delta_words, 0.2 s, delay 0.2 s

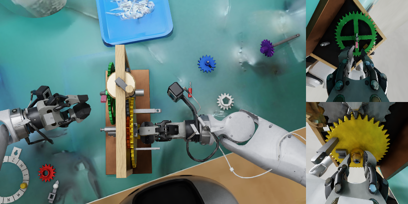R -30 821 70, -100 0 -3, 0 100 1, 36. L -175 796 143, 91 22 34, -9 -72 69, 17. Camera 946, 0 98 18, 100 0 0

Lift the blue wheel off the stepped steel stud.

R right 1 down 1 away 1 tipaway 0 open 15 L right 0 close 1
